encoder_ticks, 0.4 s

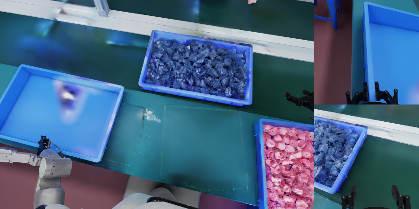R joints 19 39 9 -74 6 39 52, 557 -444 169, 74 30 -60, 36 -93 -2, 70. L joints 47 9 -31 -126 -73 -2 61, 154 563 61, 23 73 -64, 95 -3 30, 15. Camera 139 53 860, 35 7 -93, 20 -98 0
2261,2487,2156,1203,2119,2490,2639,70,2585,2145,1695,619,1216,2025,2736,15

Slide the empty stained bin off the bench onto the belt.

2261,2487,2156,1203,2119,2490,2639,70,2473,2214,1721,620,1226,2074,2884,0
